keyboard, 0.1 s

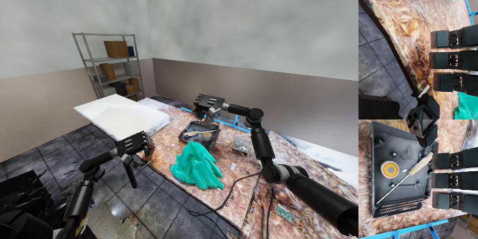R 134 429 631, 2 99 14, 40 12 -91, 18, tips -113 -70 126, -94 -93 123, -70 -111 123, -47 -128 115. L -174 574 458, 25 96 12, 47 -23 85, 13, tips -111 74 124, -91 89 114, -66 106 119, -44 125 113. Base. Camera 600, 0 55 83, 100 0 0

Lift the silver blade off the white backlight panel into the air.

R> x1 L> r1 z28 thumb 0 -5 5 index -11 15 11 middle -11 16 10 ring -10 16 9
